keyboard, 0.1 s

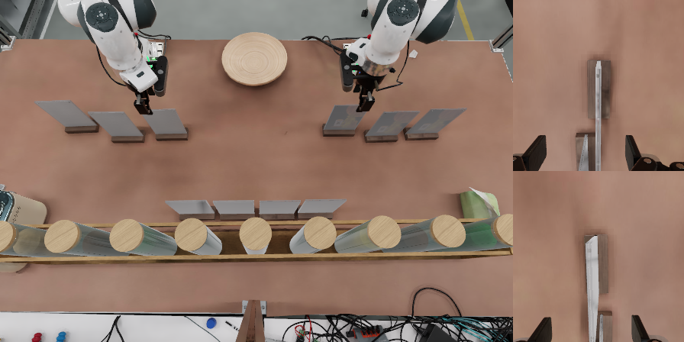R -362 807 548, -5 100 1, 2 1 -100, 75. L 348 809 560, 4 100 0, 0 0 100, 76. Camera 1046, 0 94 35, 100 0 0

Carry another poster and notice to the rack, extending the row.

L> x1
